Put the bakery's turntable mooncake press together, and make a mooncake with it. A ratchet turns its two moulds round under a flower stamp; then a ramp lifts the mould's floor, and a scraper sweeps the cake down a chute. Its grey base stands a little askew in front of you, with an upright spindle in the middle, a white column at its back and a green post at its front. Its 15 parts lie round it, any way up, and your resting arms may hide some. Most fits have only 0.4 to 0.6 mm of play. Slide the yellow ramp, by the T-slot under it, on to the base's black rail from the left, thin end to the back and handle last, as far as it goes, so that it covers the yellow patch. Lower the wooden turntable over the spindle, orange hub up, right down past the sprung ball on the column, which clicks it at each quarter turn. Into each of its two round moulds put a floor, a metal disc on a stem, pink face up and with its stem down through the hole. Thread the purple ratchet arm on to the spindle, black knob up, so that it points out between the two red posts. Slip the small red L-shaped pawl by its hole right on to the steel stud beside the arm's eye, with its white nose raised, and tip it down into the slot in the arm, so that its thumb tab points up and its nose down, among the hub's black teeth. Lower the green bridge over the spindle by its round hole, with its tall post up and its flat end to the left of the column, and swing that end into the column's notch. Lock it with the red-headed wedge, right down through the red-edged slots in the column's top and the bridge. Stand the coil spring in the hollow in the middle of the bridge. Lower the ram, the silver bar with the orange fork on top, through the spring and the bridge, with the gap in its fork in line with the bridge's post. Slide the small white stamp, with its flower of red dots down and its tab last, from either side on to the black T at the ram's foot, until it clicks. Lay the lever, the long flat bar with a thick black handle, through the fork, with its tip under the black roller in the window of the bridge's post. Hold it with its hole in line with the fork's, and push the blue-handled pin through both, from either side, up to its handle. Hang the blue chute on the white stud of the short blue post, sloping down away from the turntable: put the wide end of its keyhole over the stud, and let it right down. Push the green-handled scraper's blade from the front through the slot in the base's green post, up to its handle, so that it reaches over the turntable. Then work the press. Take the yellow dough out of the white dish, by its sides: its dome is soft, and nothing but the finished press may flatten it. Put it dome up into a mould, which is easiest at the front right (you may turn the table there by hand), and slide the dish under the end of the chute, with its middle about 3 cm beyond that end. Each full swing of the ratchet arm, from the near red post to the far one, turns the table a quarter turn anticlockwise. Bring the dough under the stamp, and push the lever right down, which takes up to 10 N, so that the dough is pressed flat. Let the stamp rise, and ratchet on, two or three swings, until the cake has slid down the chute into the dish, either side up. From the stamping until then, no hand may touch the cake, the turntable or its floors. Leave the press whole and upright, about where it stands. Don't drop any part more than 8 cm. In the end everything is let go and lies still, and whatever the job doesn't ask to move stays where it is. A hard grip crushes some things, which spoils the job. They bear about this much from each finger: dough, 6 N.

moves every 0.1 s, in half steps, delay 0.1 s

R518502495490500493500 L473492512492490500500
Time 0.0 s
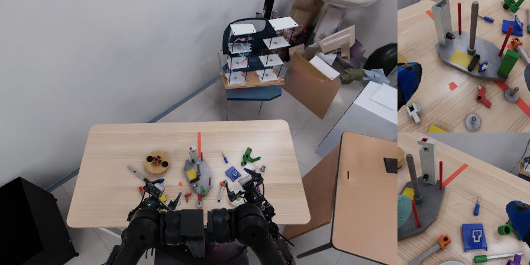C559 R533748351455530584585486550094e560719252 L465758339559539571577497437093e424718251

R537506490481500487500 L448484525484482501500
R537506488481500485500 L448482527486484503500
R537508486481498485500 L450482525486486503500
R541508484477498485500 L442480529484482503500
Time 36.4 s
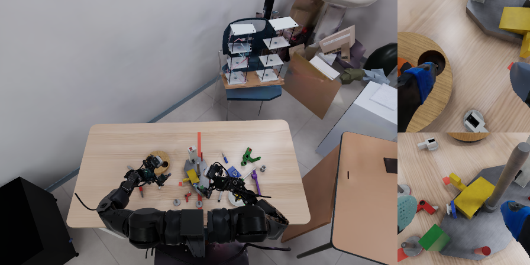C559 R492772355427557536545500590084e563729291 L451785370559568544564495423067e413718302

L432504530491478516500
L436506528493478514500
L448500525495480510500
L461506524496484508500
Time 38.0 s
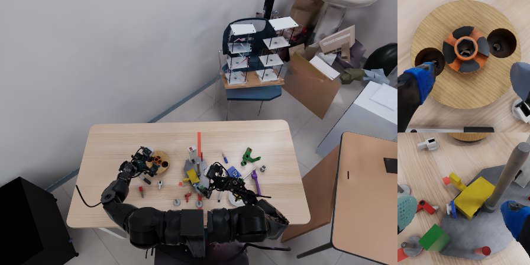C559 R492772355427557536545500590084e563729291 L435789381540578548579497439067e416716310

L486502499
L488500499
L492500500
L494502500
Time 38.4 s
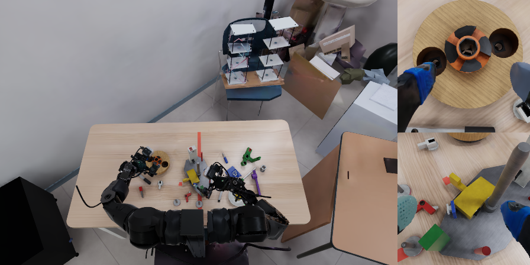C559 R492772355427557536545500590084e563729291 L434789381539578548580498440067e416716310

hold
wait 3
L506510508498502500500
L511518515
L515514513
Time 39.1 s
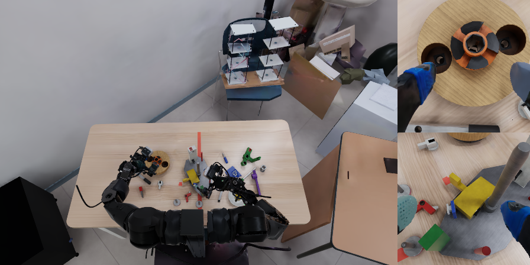C559 R492772355427557536545500590084e563729291 L433790382538579548580498441067e417717311

L512512509
L508514508
L510514509
L508510506
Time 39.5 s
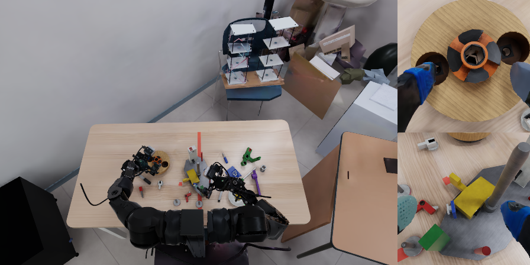C559 R492772355427557536545500590084e563729291 L435793384538579548580498440067e421719314

L506510506
L510510509
L510508507
L506504504
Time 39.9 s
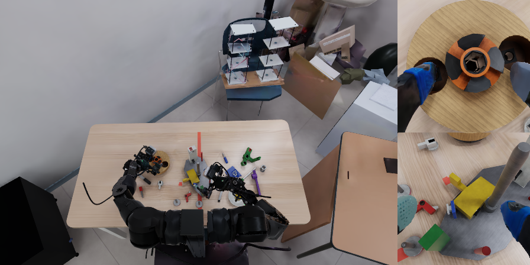C559 R492772355427557536545500590084e563729291 L436795385538579548580498440067e425720316

L502504502
L506502500500502498470
L506500500500502498470
L504500500500502500483
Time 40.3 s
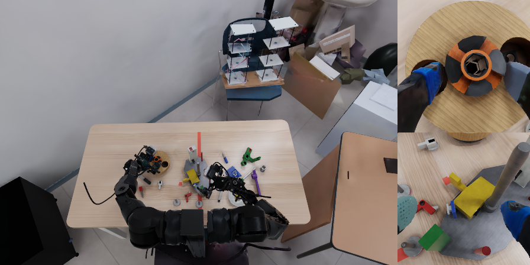C559 R492772355427557536545500590084e563729291 L436796385538579548580497440052e426720318

L504500500500502500488
L504500500500502500488
L504500500500502500488
hold
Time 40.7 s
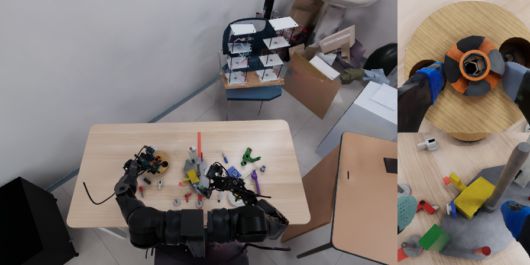C559 R492772355427557536545500590084e564729291 L437796385539579548580497440050e426720318

hold
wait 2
R518492493507502510500 L506470498
R535484488513506521500 L510440499500498500490
R541498482507506512500 L510436503
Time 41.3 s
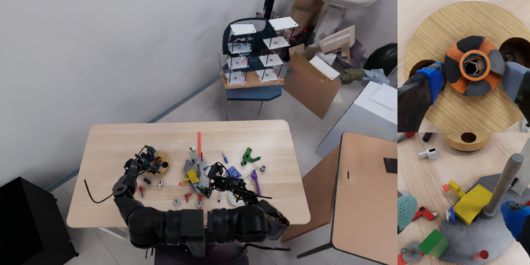C559 R493769355423550540545499589084e564728290 L437795383536582544579497439050e423719316

R539504480503504510500 L527426514510494493490
R537496484507504514500 L540426504506494492490
R543498484509506515500 L548420499506496492490
R531502486504504508500 L534438506508496494490
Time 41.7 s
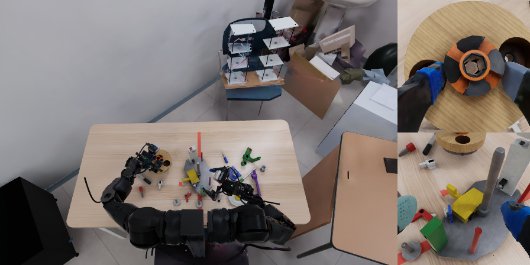C559 R499766353419537545548499588084e568726285 L442784381535582545581497441050e416715310

R531502486504504508500e516484493 L534438506508496494490
R533492488509504513500e516482495 L534434500504492496490
R539498484507504512500 L544422499506492494490
R529502488504504508500 L536436506508496492490
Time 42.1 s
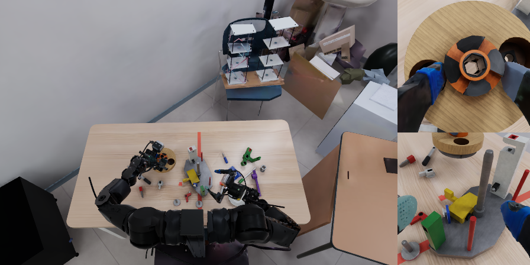C559 R505764351417526549551498586084e571723284 L448775379533582546583497445050e412713308

R529502488504504508500 L536438506508496494490
R533492486507504514500 L536434502508490498490
R539494486509506515500 L550422499508492494490
R529500490506504508500 L542436502508498492490
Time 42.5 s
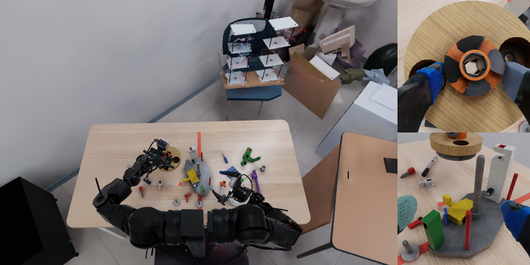C559 R510762350416515553553499585084e572722282 L456766377532582548586497448050e411712308

R527500488506504508500 L540444502508496494490
R533492488509506513500 L546444499506492498490
R537494486507506514500 L564432496508494496490
R525498489503504510500 L550444501510498495490
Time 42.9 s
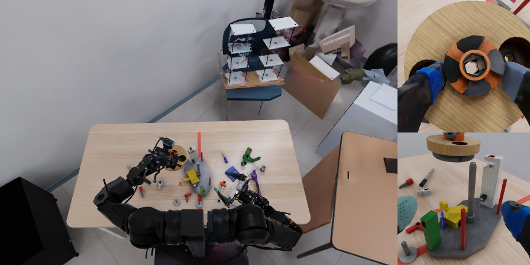C559 R517759348417503556556499583084e572722281 L464758374530582549588496452050e413711310

R525498489505504510500 L546456499508496496490
R529490486509504515500 L550460493506490498490
R533492486509504517500 L573452488508494494490e538522530
R521498489503504510500 L554460493508498496490e531520520
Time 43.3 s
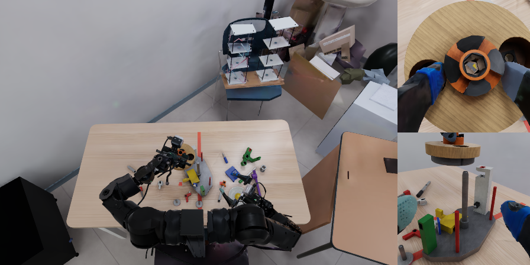C559 R523757346419492558559499581084e571723281 L475752372527582551590497457050e417713315

R508504496 L546472497506494494490
L542478498506490496490
L550478495508496496490
L542480494508498498490e537522512
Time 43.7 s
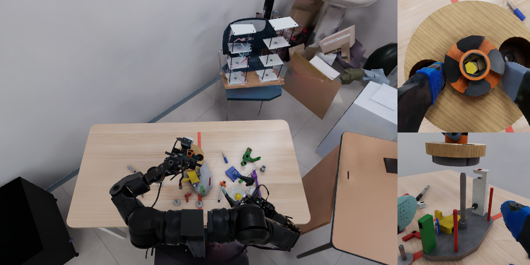C559 R525757345420489559560500580084e571723281 L485750369526581552592496460050e424716319

L530482502506496498490e534524506
L526482501504494494490
L516490507506494496490
L510496509506496496490
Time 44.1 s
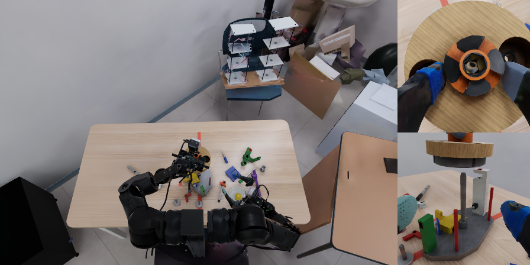C559 R525757345420490559560500580084e571723280 L491749367525581553592497461050e430720321

L508502504504498496490e517524487
L508500506506498498490e519526485
L510498509506496496490
L508496508504496496490
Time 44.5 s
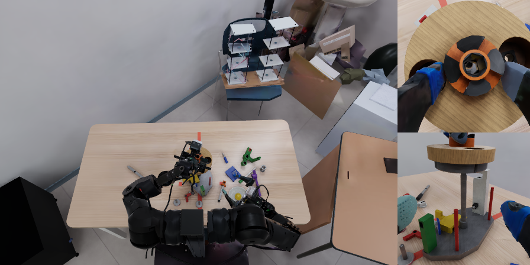C559 R525757345420490559560500580084e571723280 L493752366524581553593497462050e433723319

L501492510506498496490
L499488512506498498490e504508494
L497488512506498498490e504508494
L499486512506498496490
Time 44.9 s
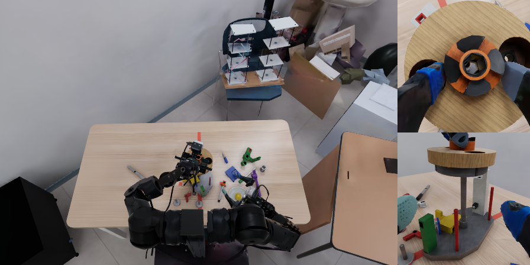C559 R525757345420490559560500580084e571723280 L493753366524581553593497463050e434725318

L499486512506498496490
L499484512506498496490
L500488508
L500490506
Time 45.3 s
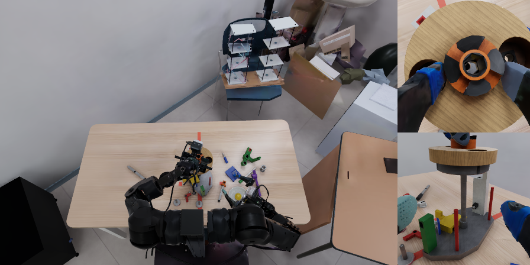C559 R525757345420490559560500580084e571723280 L493752367525580554593496463050e435725318

L500494504
L500496502
hold
hold
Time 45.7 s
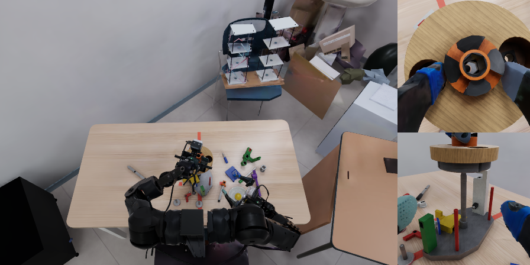C559 R525757345420490559560500580084e571723280 L493751367525580555593496463050e434725318

hold
L496502500
L492504500500500498490
L494504500
L496506498e503512488
L500504496e505510490
L504504496
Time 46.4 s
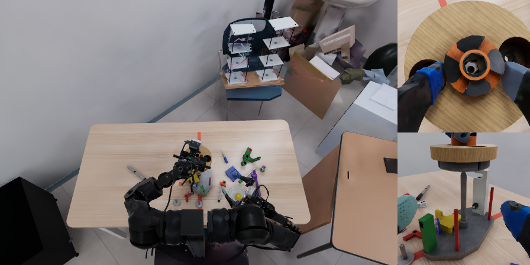C559 R525757345420490559560500580084e571723280 L492751368525579556593496463050e434726317

L504504496
L502504496
L502504496
L502504498
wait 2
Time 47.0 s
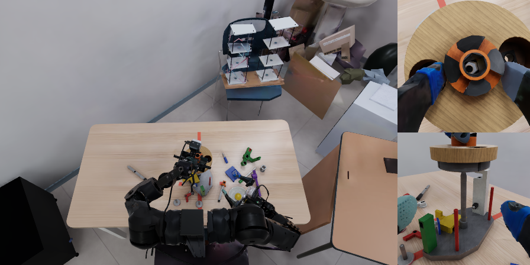C559 R525757345420490559560500580084e571723280 L493751368526579556593495463050e434727316

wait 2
L498508500
L496516502
L496514500
L496514500e511520481
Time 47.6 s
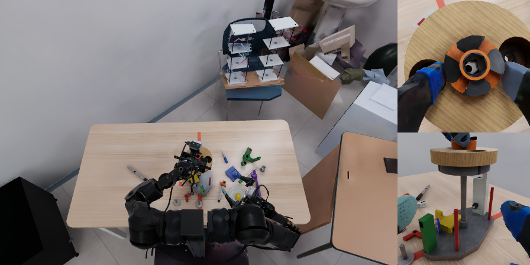C559 R525757345420490559560500580084e571723280 L493753367526579555593495463050e435728315

L500516500e515524477
L502512498
L502512498498502498490
L502516500
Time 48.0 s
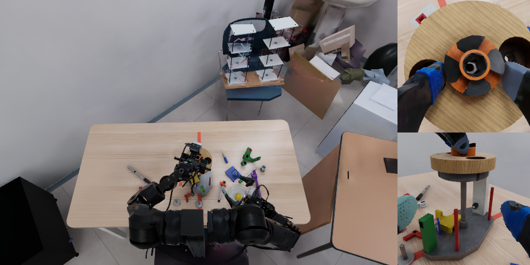C559 R525757345420490559560500580084e571723280 L493756367526579556593496463050e437731312

L500520498e511518479
L502522498e515520477
L502520496
L502520496
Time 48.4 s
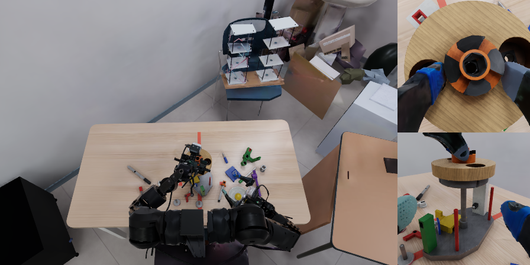C559 R525757345420490559560500580084e571723280 L492759368526579555593495463050e438733309

L502520496
L504520496
L504520496e515514481
L504522496e517516479
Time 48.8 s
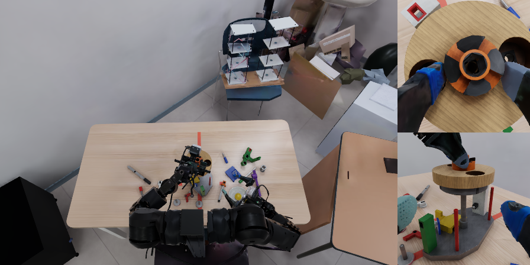C559 R525757345420490559560500580084e571723280 L492763368526579555593495463050e438734307

L502522496
L504520496
L504520496
L504520496
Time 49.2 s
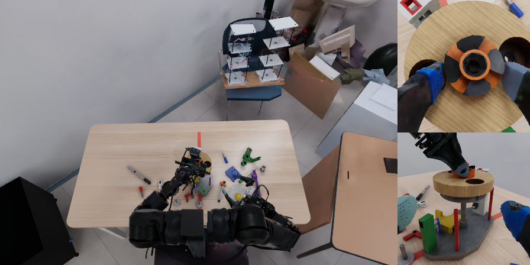C559 R525757345420490559560500580084e571723280 L492767368526579555593495463050e440736304

L504520494
L504522494e511508485
L504522494e511508485
L502524496
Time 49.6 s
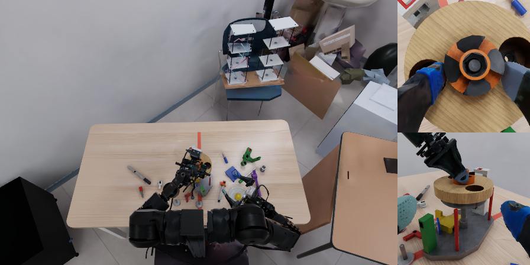C559 R525757345420490559560500580084e571723280 L492771368526579556593496463050e441737302

L502522496
L502522496
L502524496
L502524496
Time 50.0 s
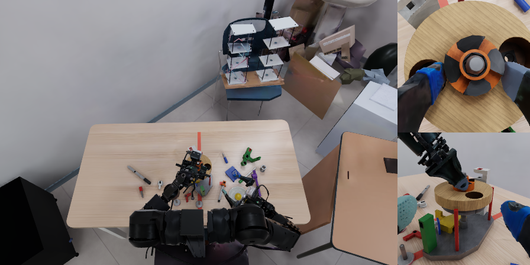C559 R525757345420490559560500580084e571723280 L492774368526579556593496462050e442738300

L502524496
L502524496
L502524494
L502524494
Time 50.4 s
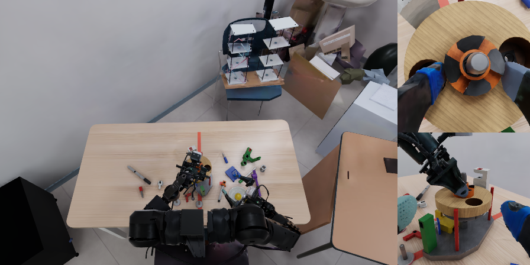C559 R525757345420490559560500580084e571723280 L492778368526579556593496462050e442738299

L502524494
L502526494
L502526494
L502526494
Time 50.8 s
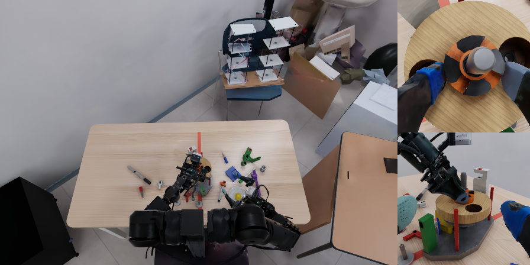C559 R525757345420490559560500580084e571723280 L492782368526579556593496463050e443739299

L502516494
L502514494
L502518494
L504518494
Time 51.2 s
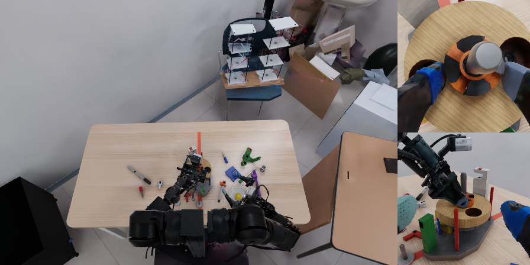C559 R525757345420490559560500580084e571723280 L492785368526579556593496463050e444739298

L504518494
L502518494
L502518494
L504514494
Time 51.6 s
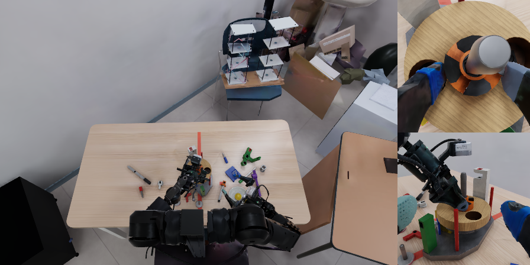C559 R525757345420490559560500580084e571723280 L493786368526579556593496463050e444739298

L500500500500500500490
hold
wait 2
L500502498500500500515
L500502498500500500515
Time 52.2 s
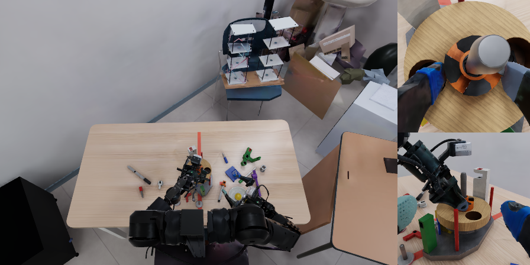C559 R525757345420490559560500580084e571723280 L493786368526578557593496463051e444739298

L500506494496500502510
L498510492
L500506496
L498504496
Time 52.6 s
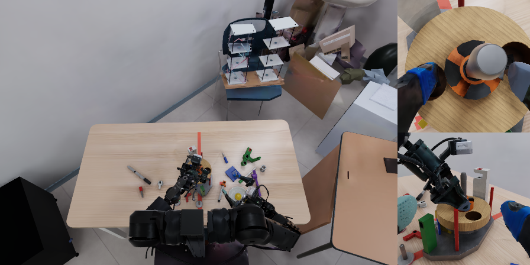C559 R525757345420490559560500580084e571723280 L493786368527578557593496463063e444739298

L498504496
hold
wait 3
L493480484
L486460467
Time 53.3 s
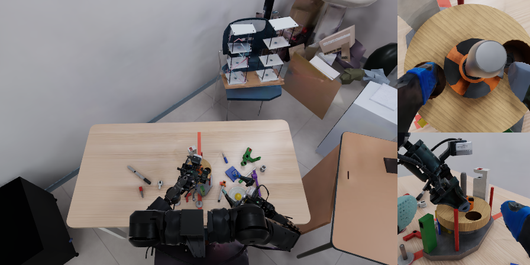C559 R525757345420490559560500580084e571723280 L492786367526579556593496463063e443739297

L475468452500502498491
L465488444500502498491
L461500444498500500495
L461508450498500498485
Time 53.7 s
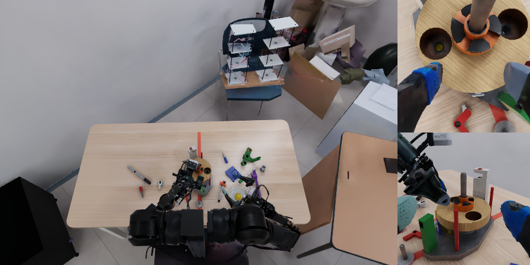C559 R525757345420490559560500580084e571723280 L487782357526579555592495462055e436738291

L457516451500500498486
L451524445498500502493
L472514466
L472512468500504500486
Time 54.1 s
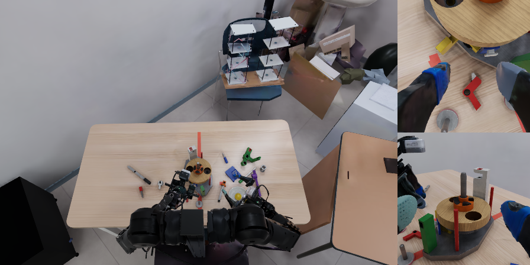C559 R525757345420490559560500580084e571723280 L479786347526580554593495462041e428735281

L462514460502506498486
L449526443498506502492
L472516466
L474512470502504502500e486480473
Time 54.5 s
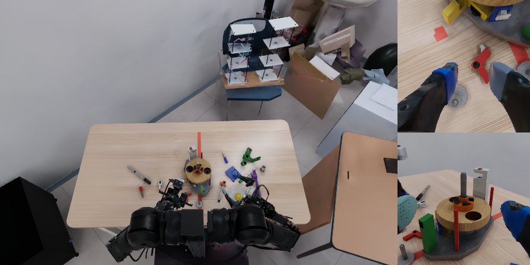C559 R525757345420490559560500580084e571723280 L472789339528580553591495459027e422730274

L470512468504508500500
L464520458498508502500
L470514470500506502500
L477512479
